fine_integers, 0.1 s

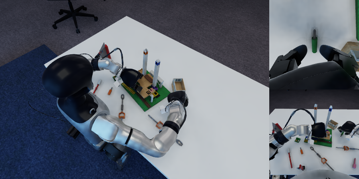R 368 -234 41, 31 -23 -92, 61 80 1, 25, tips -13 67 129, -13 100 126, -49 43 59. L 302 -10 93, 51 -10 -86, -20 -98 -1, 17, tips 6 69 125, 7 94 131, 46 40 57. Camera -106 -358 794, 43 39 -81, 67 -74 0
36794,-23405,4137,8818,26112,-1714,2541,-1284,6685,12888,-1326,10031,12609,-4906,4303,5940,30157,-992,9321,29663,-3046,8289,1721,597,6933,12501,731,9384,13129,4572,4002,5739

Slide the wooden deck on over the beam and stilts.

36800,-23408,4138,8828,26105,-1719,3112,-1273,6764,12871,-1305,9956,12589,-4906,4303,5939,31023,-1152,9177,29689,-3054,8277,0,595,6951,12495,732,9390,13131,4571,4002,5738
